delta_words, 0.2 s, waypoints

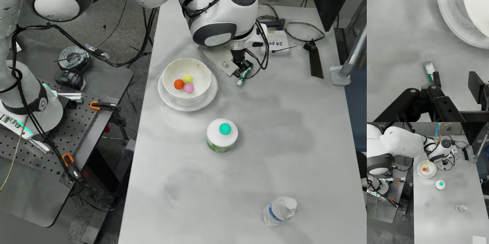R 163 846 645, 6 99 13, -68 -5 73, 39. Camera 985, 0 89 45, 100 0 0

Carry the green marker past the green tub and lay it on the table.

R right 56 down 26 away 41 tipnear 2 ccw 16 tipright 2 open 1
